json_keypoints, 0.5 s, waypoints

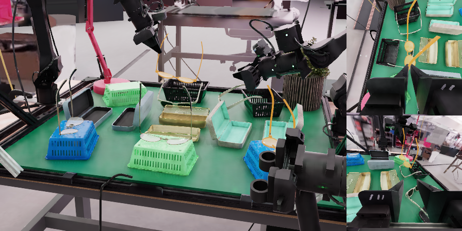R 54 -153 160, 37 88 -31, 92 -33 19, 30. L 116 114 203, 16 -48 -86, -98 -15 -10, 4. Camera -1178 -266 485, 91 23 -35, 25 -97 0
{"right": {"points": [9.3, -258.1, 196.4, 31.3, -144.9, 154.9, 77.3, -161.3, 164.3]}, "left": {"points": [96.9, 170.9, 306.2, 103.9, 111.8, 201.3, 127.4, 115.3, 203.7]}}

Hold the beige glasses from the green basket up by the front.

{"right": {"points": [15.6, -251.8, 195.1, 36.9, -138.4, 153.4, 83.2, -154.7, 163.0]}, "left": {"points": [92.7, 108.8, 316.3, 97.5, 60.8, 206.0, 117.3, 60.5, 208.8]}}
